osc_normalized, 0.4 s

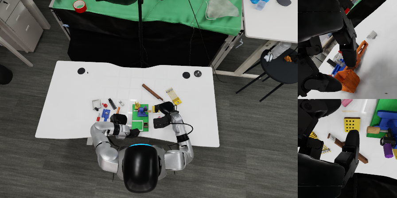R 268 -98 102, -9 26 -96, 82 57 7, 41, tips 2 60 135, 0 111 130, -42 45 65. L 235 170 40, 6 57 -82, -97 23 9, 30, tips 14 -65 127, 12 -103 132, -36 -43 61. Camera -3 -33 1091, 36 0 -93, -2 -100 0

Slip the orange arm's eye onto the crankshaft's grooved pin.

[0.000, 0.000, 0.000, 0.000, 0.000, 0.000, 0.05, 0.000, 0.000, 0.000, 0.000, 0.000, 0.000, 0.000, 0.000, 0.000, 0.018, 0.057, 0.133, -0.229, 0.043, 0.017, 0.18, -0.002, 0.009, 0.002, -0.002, -0.008, 0.002, 0.000, 0.000, 0.000]
